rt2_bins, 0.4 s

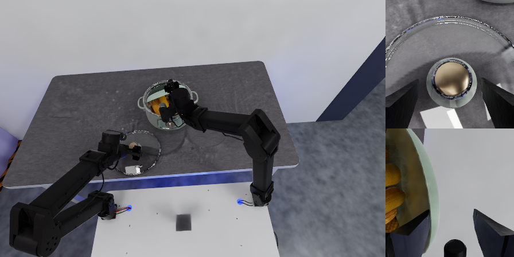R 435 34 231, 90 38 -20, 17 9 98, 47. L 252 226 64, 60 -20 -77, -31 -95 1, 69. Camera -199 -40 860, 55 -2 -83, -7 -100 -3

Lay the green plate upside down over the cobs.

0 117 123 100 109 171 126 97 133 126 120 128 129 128 57
